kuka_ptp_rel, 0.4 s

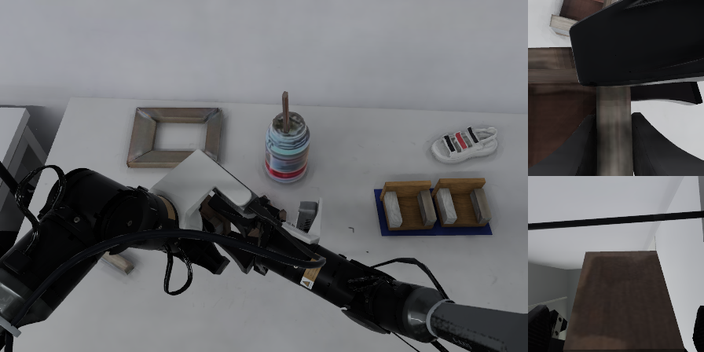R joints 47 106 -50 -20 -54 107, 296 113 205, 44 90 2, -7 6 -100, 76. L joints -28 75 -68 -6 61 11, 268 136 210, 35 -26 -90, -62 -79 -2, 16. Camera -5 38 762, 56 3 -83, 6 -100 0

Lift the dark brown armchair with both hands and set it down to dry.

R: PTP_REL {A1 0.05, A2 0.01, A3 0.01, A4 0.13, A5 0.09, A6 -0.32}
R: GRIP(84.4)
L: PTP_REL {A1 0.32, A2 -0.01, A3 0.01, A4 -0.38, A5 0.05, A6 0.65}
L: GRIP(0.5)
